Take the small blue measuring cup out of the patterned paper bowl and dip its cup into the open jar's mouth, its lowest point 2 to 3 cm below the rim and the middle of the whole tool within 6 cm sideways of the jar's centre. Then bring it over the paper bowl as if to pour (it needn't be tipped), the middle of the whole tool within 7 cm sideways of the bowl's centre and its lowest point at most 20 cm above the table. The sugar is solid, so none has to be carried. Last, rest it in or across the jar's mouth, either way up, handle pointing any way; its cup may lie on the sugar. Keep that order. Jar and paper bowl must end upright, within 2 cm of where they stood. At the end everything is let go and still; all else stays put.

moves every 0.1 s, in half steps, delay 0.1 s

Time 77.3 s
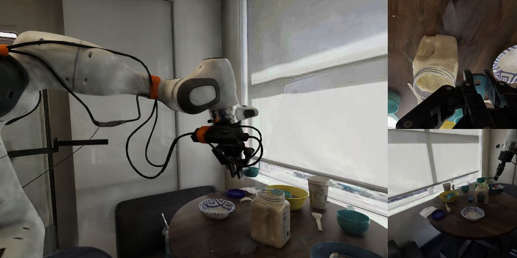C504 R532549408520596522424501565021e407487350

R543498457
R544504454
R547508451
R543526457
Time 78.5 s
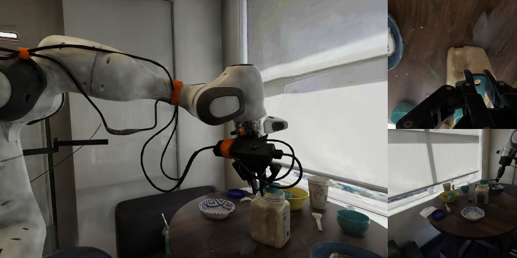C504 R544558395517596521423500564021e415488353

R496524508
R494524508
R494524508
R495522510
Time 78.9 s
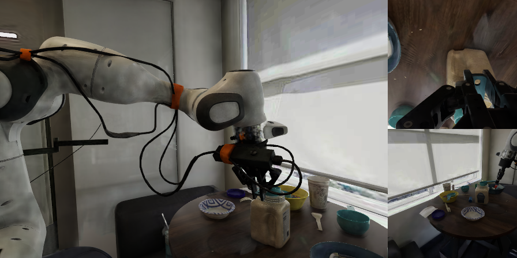C504 R544561395517596521423500564021e415488353

R495516510
R497512509
R496508508
R498506507
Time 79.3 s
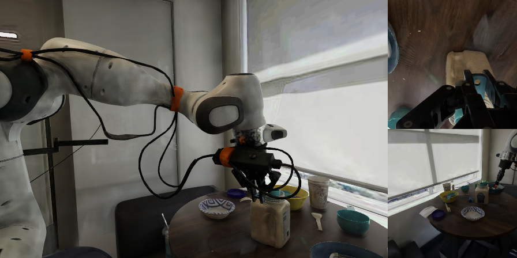C504 R543562395517596521423500564021e415488353

R498506507
R498506507
R498506507
R498506507
R495506506
R494502502
R493498498
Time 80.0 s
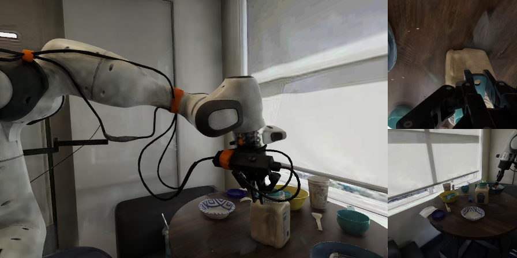C504 R544564396519596522424500564021e415488353

R494494495
R494494495
R494494495
R494496495
R494496495
R494496495
R495496497
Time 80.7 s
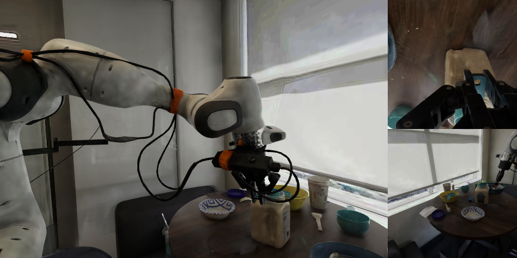C504 R544564396519596522424500565021e415488353

R495496497
R495498497
hold
hold
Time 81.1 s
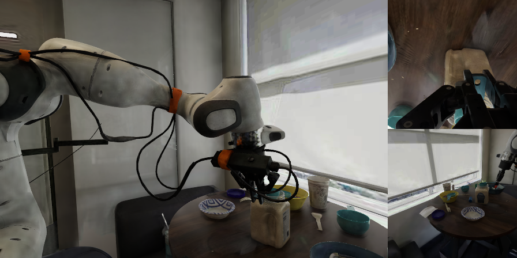C504 R543563396519596522424500565021e414488352

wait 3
R502478499
R502458499
R496422508
R490394516
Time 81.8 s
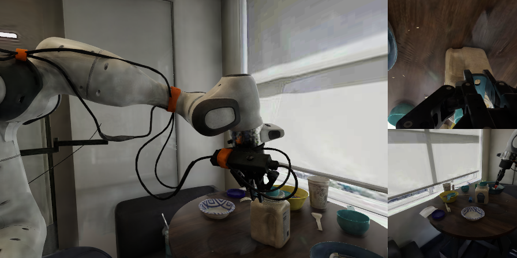C504 R543561396520595523424501564021e413488352

R472406536
R459432555497504505490
R452462566495504506490
R447488569494504506490
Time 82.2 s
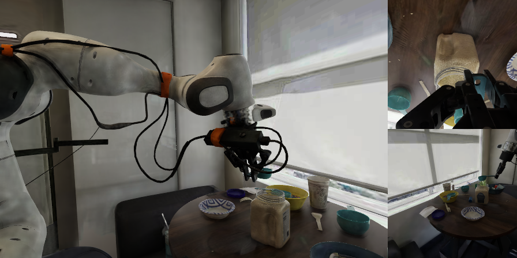C504 R539548402521594525422500563021e410487351

R447502569493506504490
R443512566493506504490
R441518565493506504490
R443520564494506502490
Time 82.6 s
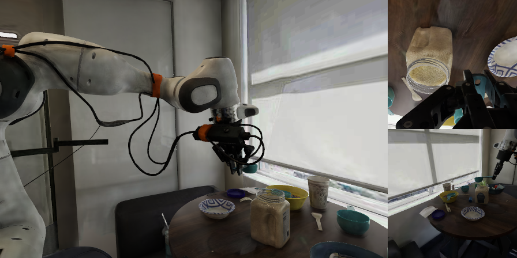C504 R531547415519595525422499563021e407487351

R445520564496506499490
R447524563495506497490
R447528563495506497490
R449528563496506499490
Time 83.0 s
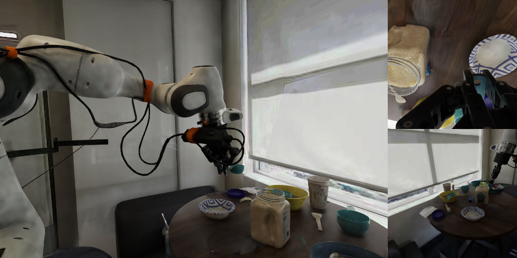C504 R522550426518595525422498563021e405487352

R455530556496506499490
R463526548496506499490
R472524536495506497490
R477520528495506497490
